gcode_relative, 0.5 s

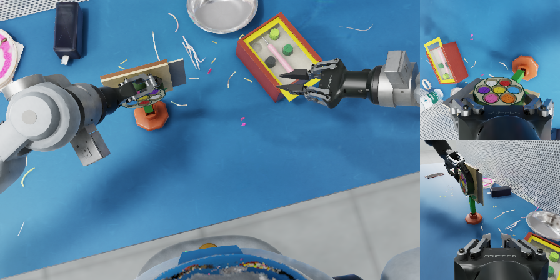R 412 -189 176, 35 81 -48, 92 -40 0, 21. L 429 88 175, 40 -42 -81, -13 86 -50, 90. Camera 80 2 1021, 27 -4 -96, -13 -99 0

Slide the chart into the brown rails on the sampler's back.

T1 G91 G1 X0.0 Y0.0 Z0.0 A0.0 B0.0 C0.0 S21.6
T2 G91 G1 X-0.3 Y0.1 Z-12.4 A0.0 B0.0 C0.0 S49.4
